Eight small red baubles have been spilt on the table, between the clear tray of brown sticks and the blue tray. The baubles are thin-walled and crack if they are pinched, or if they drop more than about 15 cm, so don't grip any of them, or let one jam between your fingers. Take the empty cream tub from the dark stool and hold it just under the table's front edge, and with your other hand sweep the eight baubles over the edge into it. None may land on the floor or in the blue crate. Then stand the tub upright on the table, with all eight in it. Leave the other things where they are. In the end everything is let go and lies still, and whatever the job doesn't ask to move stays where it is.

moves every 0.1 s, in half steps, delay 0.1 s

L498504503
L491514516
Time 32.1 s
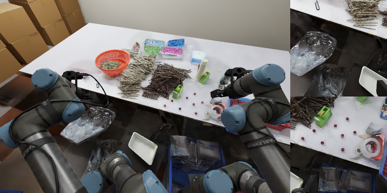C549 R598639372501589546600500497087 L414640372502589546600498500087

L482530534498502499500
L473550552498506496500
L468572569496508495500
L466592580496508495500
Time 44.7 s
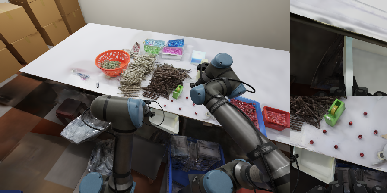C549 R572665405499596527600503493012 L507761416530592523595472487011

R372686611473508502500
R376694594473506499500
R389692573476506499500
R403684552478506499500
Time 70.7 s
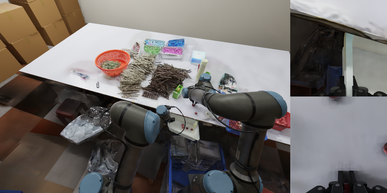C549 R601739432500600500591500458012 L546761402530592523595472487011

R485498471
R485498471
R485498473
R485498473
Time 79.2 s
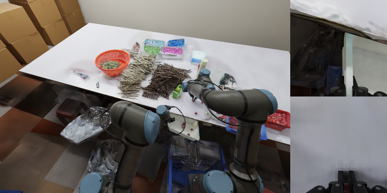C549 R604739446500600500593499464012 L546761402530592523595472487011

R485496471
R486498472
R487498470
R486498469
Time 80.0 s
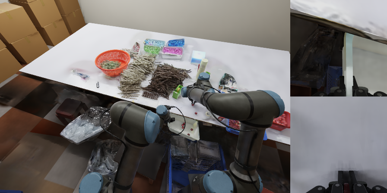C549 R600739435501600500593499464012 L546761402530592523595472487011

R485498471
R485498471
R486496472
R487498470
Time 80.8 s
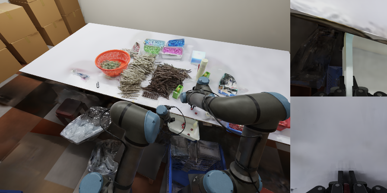C549 R596739424501600500593499464012 L546761402530592523595472487011

R486498469
R486498472
R486498472
R485498471
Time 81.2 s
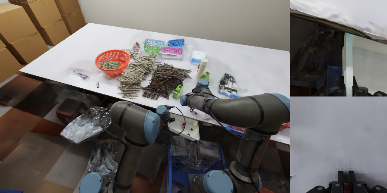C549 R594739418501600500593499464012 L546761402530592523595472487011

R486498469
R487498470
R486498472
R486498472
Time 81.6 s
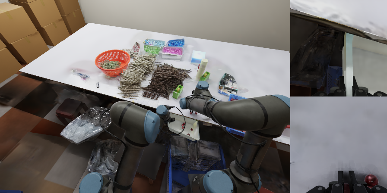C549 R591739413501600500593499464012 L546761402530592523595472487011

R485498471
R487498470
R486498469
R487498470
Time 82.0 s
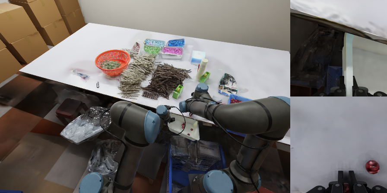C549 R589739407501600500593499464012 L546761402530592523595472487011

R485498471
R486498472
R497484488502504501500
R508470503502508501500
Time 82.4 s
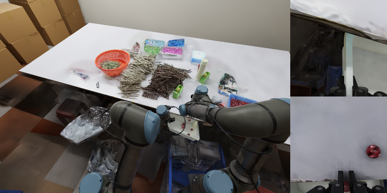C549 R587739402500600500593500464012 L546761402530592523595472487011

R526454522500510500500
R535448530500510500500
R540450533500510500500
R535456530500510500500
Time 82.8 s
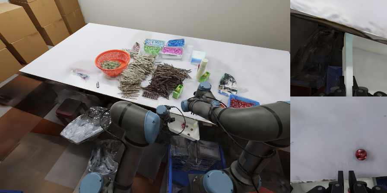C549 R593730407500600500591500458012 L546761402530592523595472487011

R521474519500506500500
R508488509
hold
hold
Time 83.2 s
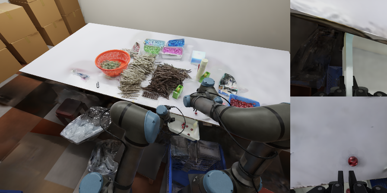C549 R596727409500600500589499455012 L546761402530592523595472487011

R507504508
R516510515
R523516520
R523518520
R521518519500498500500
R523516520
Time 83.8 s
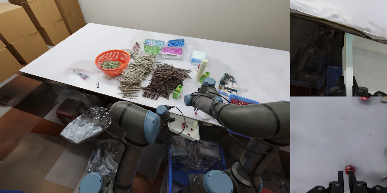C549 R600731412500600500589500455012 L546761402530592523595472487011

R521514519
R518518516
R515522514
R510528507
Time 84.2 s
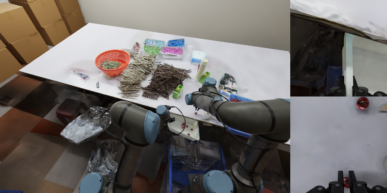C549 R603734415500600500590500456012 L546761402530592523595472487011

R506530505
R496526492
R493520482
R488510473
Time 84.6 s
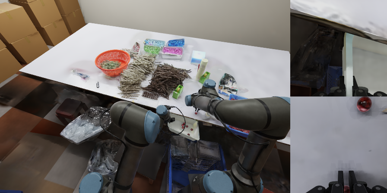C549 R603738414500600500590499456012 L546761402530592523595472487011

R486502472
R485500471
R483500469
R485500471
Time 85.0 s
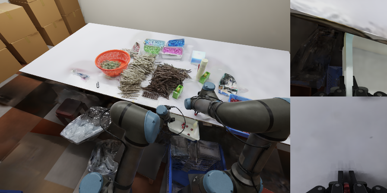C549 R601739409500600500590499456012 L546761402530592523595472487011

R485498471
R485498471
R486498472
R486498472
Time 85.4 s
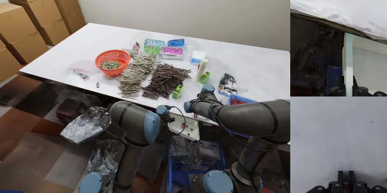C549 R598739404500600500590499456012 L546761402530592523595472487011

R486500472
R485500471
R494486488502504501500
R504470505502508501500
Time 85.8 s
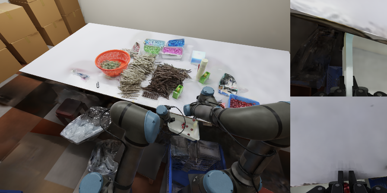C549 R596739399500600500590500456012 L546761402530592523595472487011

R524454538500512500500
R538448559500512500500
R554440581500512500500
R560438583500512500500
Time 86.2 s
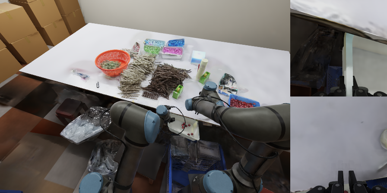C549 R602729408500600500586500449012 L546761402530592523595472487011

R562434590500512500500
R563434589500512500500
R556440581499512502500
R551446572499514502500
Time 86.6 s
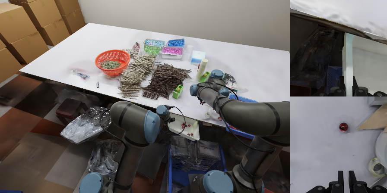C549 R613717425500600500582500443012 L546761402530592523595472487011

R528470542500508500500
R514488518
hold
hold
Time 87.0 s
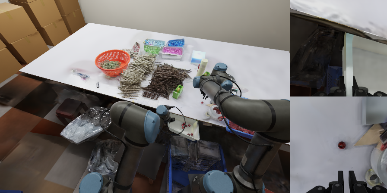C549 R617714430500600500580500440012 L546761402530592523595472487011

hold
R502508507
R507518513
R511526518
R514526518
R512526517
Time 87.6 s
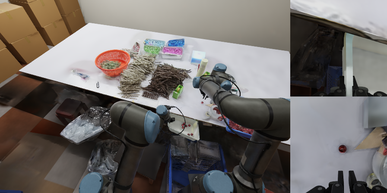C549 R618717432500600500580500440012 L546761402530592523595472487011

R514526518
R513526520
R512524517
R512524517
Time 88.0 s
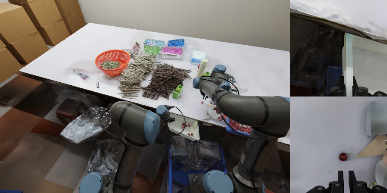C549 R620722436500600500580500440012 L546761402530592523595472487011

R512524517
R513526520
R512526517
R514526518
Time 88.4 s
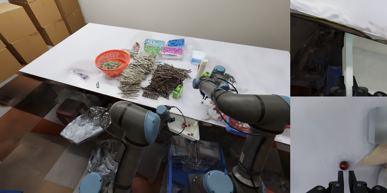C549 R622726438500600500580500440012 L546761402530592523595472487011

R514526518
R513526520
R512524517
R509524514
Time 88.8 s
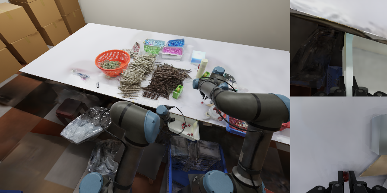C549 R624731442500600500580500440012 L546761402530592523595472487011

R509528512
R507530508
R506532505
R498526496
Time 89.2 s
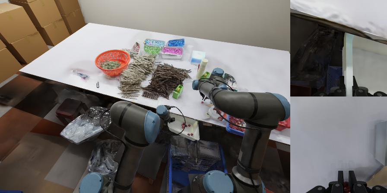C549 R625736443500600500580500440012 L546761402530592523595472487011

R493526487
R484514478
R481504475
R479498474
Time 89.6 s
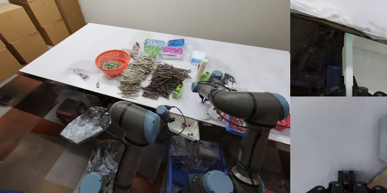C549 R623739440500600500580500440012 L546761402530592523595472487011

R479498474
R479498474
R479498474
R479500474
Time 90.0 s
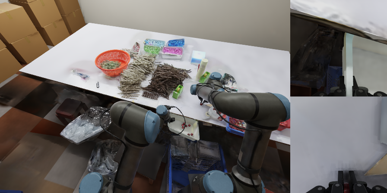C549 R620739435500600500580500440012 L546761402530592523595472487011

R483500477
R481498475
R481498475
R479498474
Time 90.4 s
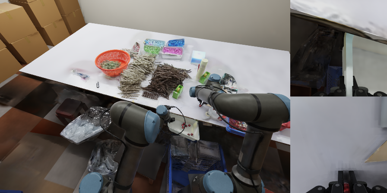C549 R616739431500600500580500440012 L546761402530592523595472487011

R479500474
R479498474
R479498474
R479498474
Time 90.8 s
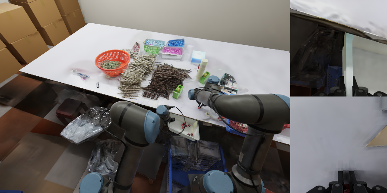C549 R613739426500600500580500440012 L546761402530592523595472487011

R481500475
R481500475
R481500475
R479498474
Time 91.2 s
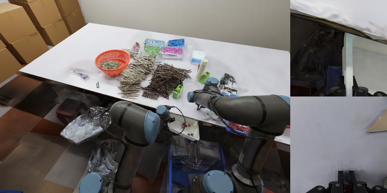C549 R610739421500600500580500440012 L546761402530592523595472487011

R479498474
R479498474
R479500474
R479500474
